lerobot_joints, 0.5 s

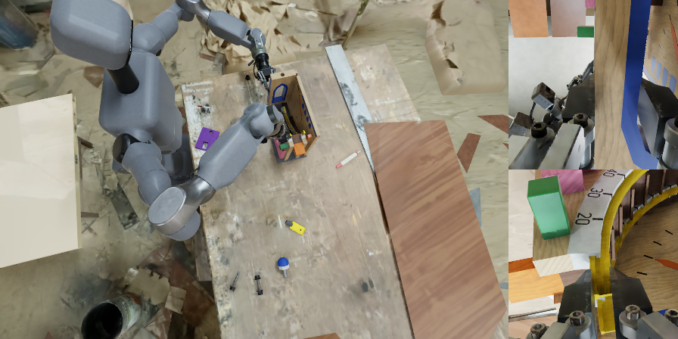R joints -111 -43 89 104 -18 35 -50, 563 -137 219, 48 17 -86, -16 98 10, 13. L joints -3 -30 53 -79 104 19 -62, 519 125 157, 16 -99 -2, 99 16 0, 25. Camera 379 -507 1088, 3 26 -96, 100 -8 1
{"right_j1.pos": -111.0, "right_j2.pos": -43.3, "right_j3.pos": 89.3, "right_j4.pos": 103.6, "right_j5.pos": -18.3, "right_j6.pos": 35.0, "right_j7.pos": -49.6, "right_grip.pos": 15, "left_j1.pos": -2.5, "left_j2.pos": -29.8, "left_j3.pos": 53.1, "left_j4.pos": -78.9, "left_j5.pos": 103.5, "left_j6.pos": 18.9, "left_j7.pos": -62.0, "left_grip.pos": 28}

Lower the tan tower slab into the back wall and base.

{"right_j1.pos": -111.0, "right_j2.pos": -43.3, "right_j3.pos": 89.3, "right_j4.pos": 103.6, "right_j5.pos": -18.3, "right_j6.pos": 35.0, "right_j7.pos": -49.6, "right_grip.pos": 0, "left_j1.pos": -1.8, "left_j2.pos": -30.4, "left_j3.pos": 53.3, "left_j4.pos": -78.0, "left_j5.pos": 103.6, "left_j6.pos": 20.0, "left_j7.pos": -62.2, "left_grip.pos": 0}
